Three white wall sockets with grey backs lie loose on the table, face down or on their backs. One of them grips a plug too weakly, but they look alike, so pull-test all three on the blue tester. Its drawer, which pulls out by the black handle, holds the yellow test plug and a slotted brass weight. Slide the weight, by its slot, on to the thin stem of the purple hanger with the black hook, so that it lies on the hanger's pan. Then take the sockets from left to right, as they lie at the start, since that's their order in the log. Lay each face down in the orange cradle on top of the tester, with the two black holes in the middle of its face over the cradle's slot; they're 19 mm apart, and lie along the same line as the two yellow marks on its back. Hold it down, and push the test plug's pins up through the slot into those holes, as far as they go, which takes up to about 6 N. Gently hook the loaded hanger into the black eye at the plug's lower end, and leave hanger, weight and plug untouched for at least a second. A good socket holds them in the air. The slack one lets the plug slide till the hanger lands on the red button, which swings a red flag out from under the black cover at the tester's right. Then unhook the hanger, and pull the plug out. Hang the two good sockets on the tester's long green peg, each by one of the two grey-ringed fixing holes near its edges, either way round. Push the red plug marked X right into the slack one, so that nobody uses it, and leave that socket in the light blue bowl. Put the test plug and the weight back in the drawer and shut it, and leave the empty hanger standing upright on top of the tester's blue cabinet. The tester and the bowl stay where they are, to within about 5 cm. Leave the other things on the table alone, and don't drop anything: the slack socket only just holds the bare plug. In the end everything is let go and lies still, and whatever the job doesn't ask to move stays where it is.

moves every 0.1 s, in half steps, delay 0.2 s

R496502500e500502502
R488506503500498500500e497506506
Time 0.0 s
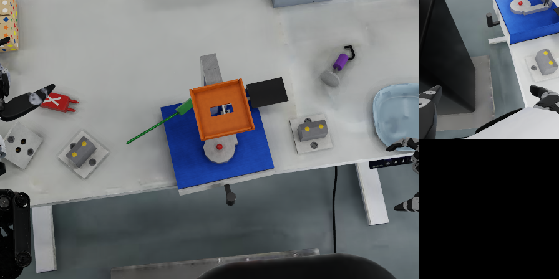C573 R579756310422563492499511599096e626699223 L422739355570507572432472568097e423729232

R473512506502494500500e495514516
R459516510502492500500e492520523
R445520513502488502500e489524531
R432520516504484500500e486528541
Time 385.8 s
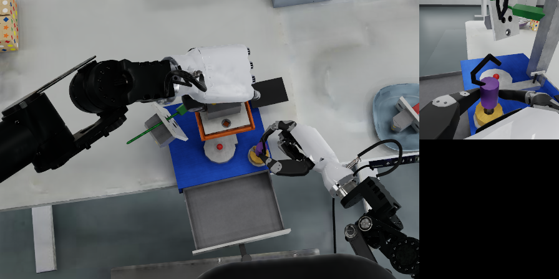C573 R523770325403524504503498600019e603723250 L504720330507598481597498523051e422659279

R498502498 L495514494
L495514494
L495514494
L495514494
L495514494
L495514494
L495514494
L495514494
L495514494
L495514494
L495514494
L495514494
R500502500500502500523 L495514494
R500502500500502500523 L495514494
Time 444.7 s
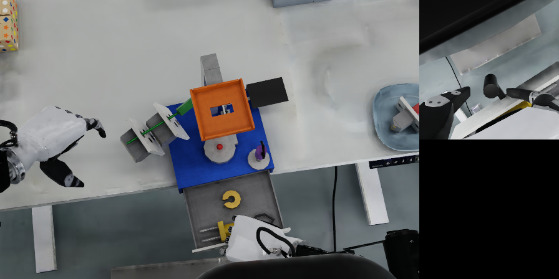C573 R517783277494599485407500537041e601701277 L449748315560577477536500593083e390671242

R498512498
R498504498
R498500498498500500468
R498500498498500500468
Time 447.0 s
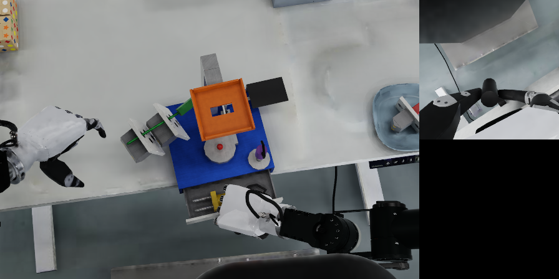C573 R513787292493598484407500537017e594700281 L449748315560577477536500593083e390671242

R494500524
R494500522
R496500520
R497500516
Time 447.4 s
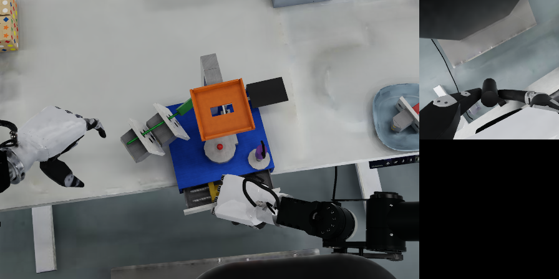C573 R512787297494598484407500537017e593699282 L449748315560577477536500593083e390671242

R497500514
R497500514
R497500514
R497500514
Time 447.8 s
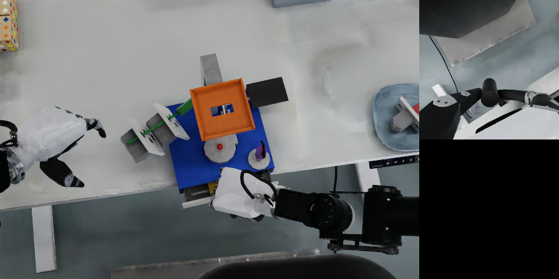C573 R511787300494598484407500537017e592699283 L449748315560577477536500593083e390671242

R497500512
R499500510
R499500510
R499500510
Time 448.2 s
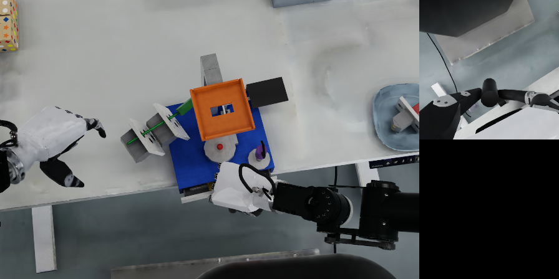C573 R511787302494598484407500537017e591699283 L449748315560577477536500593083e390671242

R499500510
R499500510
R497500510
R497500510
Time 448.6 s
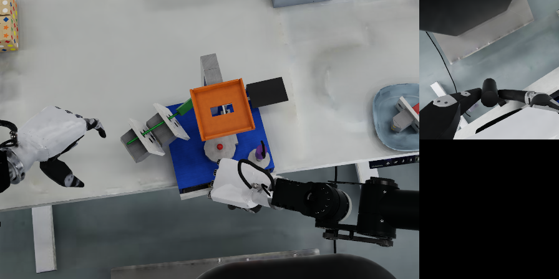C573 R511787304493598484407500537017e590699284 L449748315560577477536500593083e390671242

R499500510
R499500510
R499500510
R499500506
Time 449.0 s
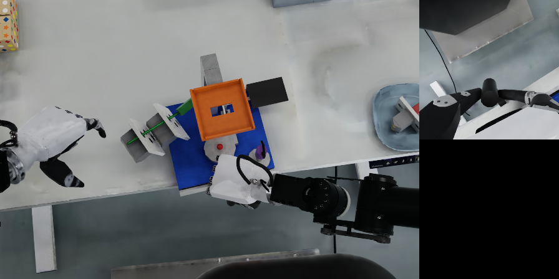C573 R510787305494598484407500537017e589699284 L449748315560577477536500593083e390671242

R499500506
R499500506
R499500506
R499500506
R499500506
R499500506
R499500506
R499500506
R499500506
R499500506
R499500506
R499500506
R499500506502500500525
R499500506502500500525
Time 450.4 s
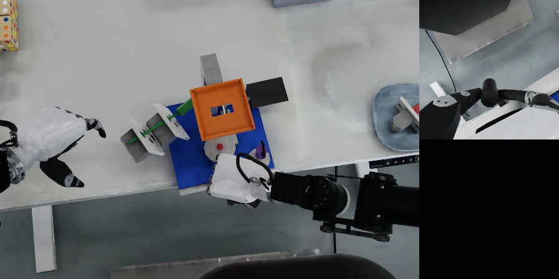C573 R510787305494598483407500537017e589699284 L449748315560577477536500593083e390671242

R499500506502500500516
R500500502500500500505
hold
hold
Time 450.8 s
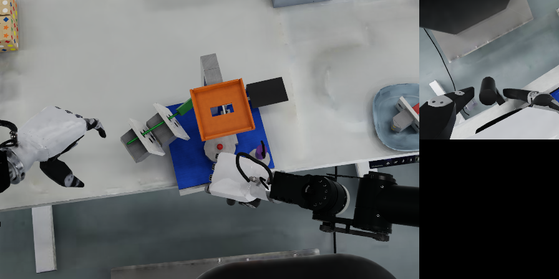C573 R510787306494598484407500537032e589699284 L449748315560577477536500593083e390671242

hold
R502488502
R502476504
R503470506
R503470506
R503470508
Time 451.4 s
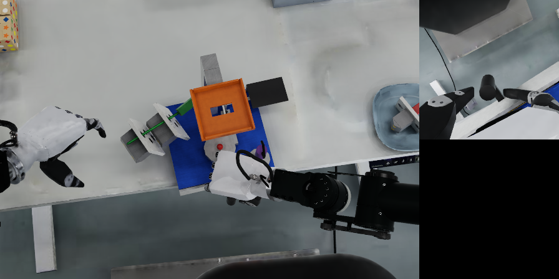C573 R510784307494598484407500537032e590697285 L449748315560577477536500593083e390671242

R501480506
R506482497
R509480487
R513476487
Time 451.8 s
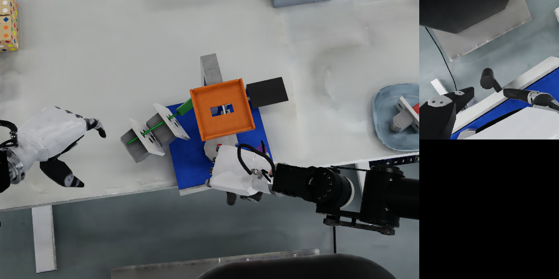C573 R510780307494598484407500537032e591694285 L449748315560577477536500593083e390671242

R513476487502502498500
R513476487
R511476487
R517482489
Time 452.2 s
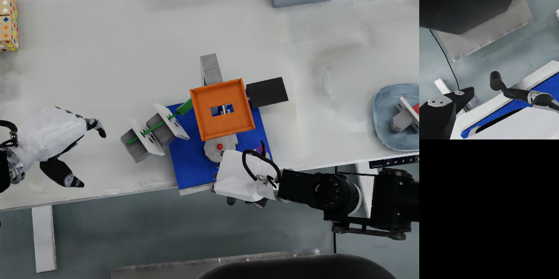C573 R512775304494599484407500537033e595691285 L449748315560577477536500593083e390671242

R523486492
R529488492
R529488492
R527486490
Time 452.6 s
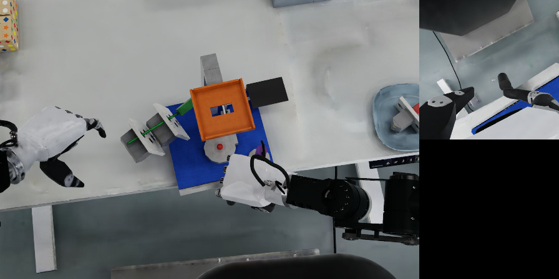C573 R516772301494599484407500537033e599688283 L449748315560577477536500593083e390671242

R525488492
R525490492
R518492496
R516492497
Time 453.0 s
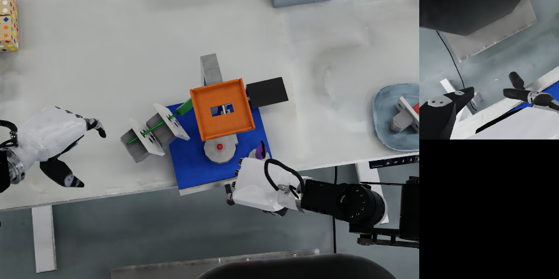C573 R521769299494599484407501537033e604686281 L449748315560577477536500593083e390671242

R516492497
R516492497
R516492499
R514492499
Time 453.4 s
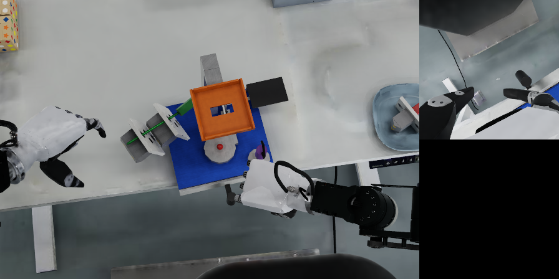C573 R524768298494599484407501537033e606684280 L449748315560577477536500593083e390671242

R514492497
R512494497
R510494499
R510496499
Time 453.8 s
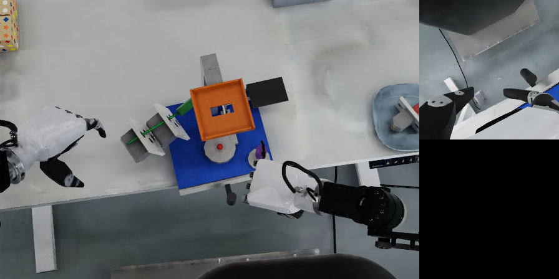C573 R527767298494599484407501537033e608682278 L449748315560577477536500593084e390671242

R510496499
R510496499
R508494499
R508494499
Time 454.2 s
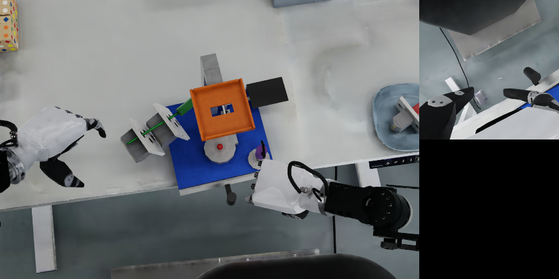C573 R528766298494599484407501537033e610681277 L449748315560577477536500593084e390671242

R508496499
R510496499
R510496497
R510494497498500502500
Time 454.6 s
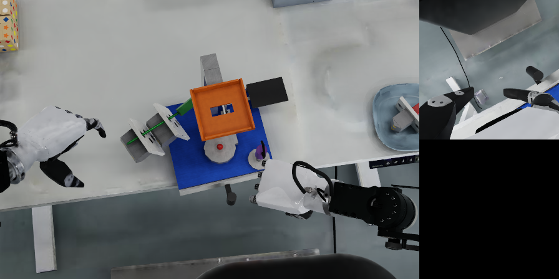C573 R530765297494599484407501537033e611680276 L449748315560577477536500593084e390671242

R508496499
R506498503
hold
hold
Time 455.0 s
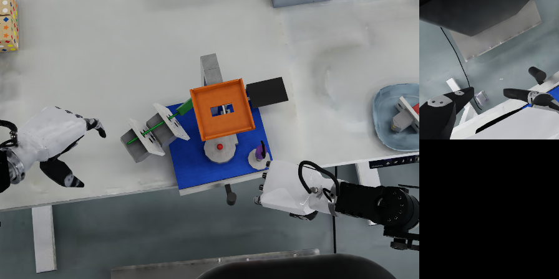C573 R531764297494598483407500537033e612679275 L449748315560577477536500593084e390671242

hold
hold
hold
hold
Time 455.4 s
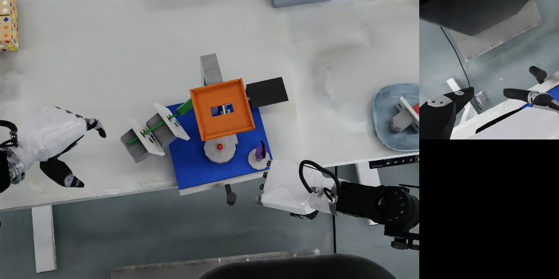C573 R531764297494598483407500537033e612679275 L449748315560577477536500593084e390671242

hold
hold
hold
hold
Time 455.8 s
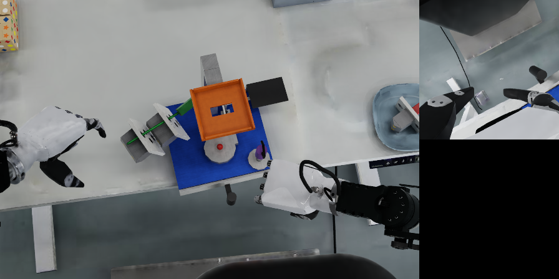C573 R531764297494598483407500537033e612679275 L449748315560577477536500593084e390671242

hold
hold
hold
hold
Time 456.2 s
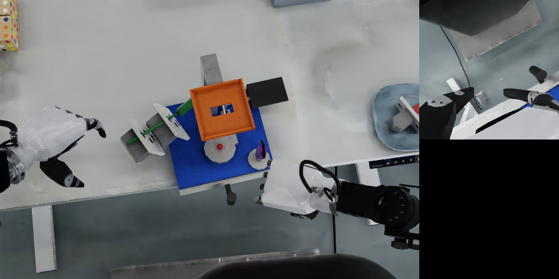C573 R531764297494598483407500537033e612679275 L449748315560577477536500593084e390671242

done
